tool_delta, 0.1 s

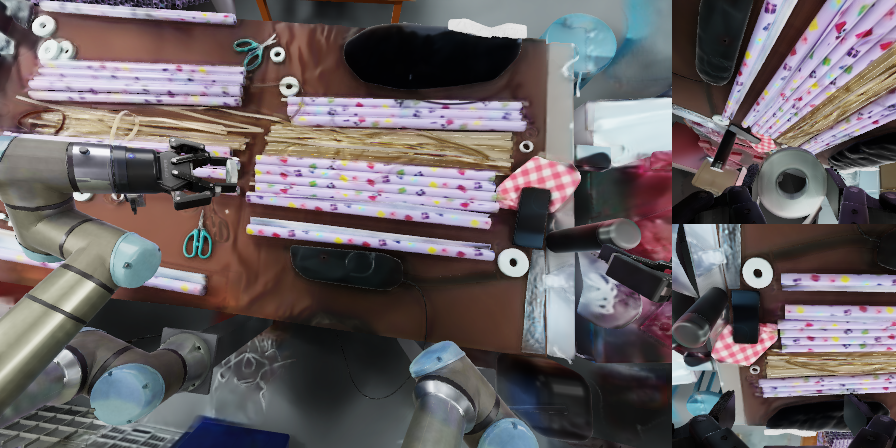R 388 400 19, 4 88 48, -99 -1 11, 88. L -232 503 177, 82 56 14, -30 21 93, 56. Camera 820, -5 99 15, 100 5 0

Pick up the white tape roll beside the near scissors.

L495496498501499501459
